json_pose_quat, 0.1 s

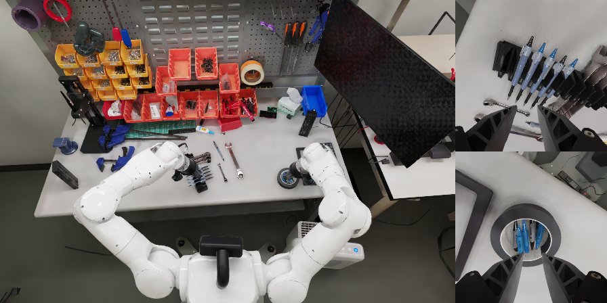R 500 -293 75, 21 15 -97, -60 80 0, 23. L 479 155 94, 27 -28 -92, 65 76 -4, 24. Camera -103 -26 1216, 53 3 -85, 6 -100 0
{"right": {"position": [0.500, -0.293, 0.075], "rotation": [0.125, -0.313, 0.941, 0.041], "gripper": 0.023}, "left": {"position": [0.479, 0.155, 0.094], "rotation": [0.177, 0.338, 0.920, -0.087], "gripper": 0.024}}

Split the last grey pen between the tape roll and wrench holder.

{"right": {"gripper": 0.024}, "left": {"position": [0.501, 0.135, 0.093], "rotation": [0.166, 0.265, 0.947, -0.065]}}
